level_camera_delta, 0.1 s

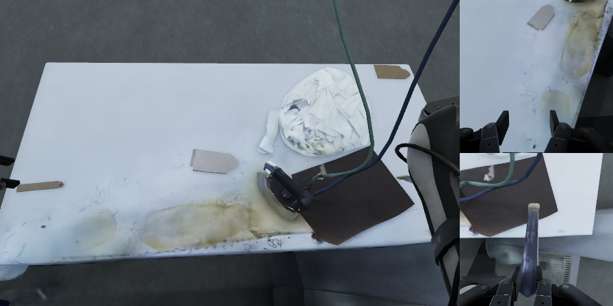R 445 490 197, 30 95 0, 95 -30 11, 23. L -414 575 239, 42 88 22, 47 -1 -88, 55. Camera 877, 6 89 46, 100 -7 0

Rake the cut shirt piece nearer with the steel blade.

R586498530505531503477 L500500500500500500499
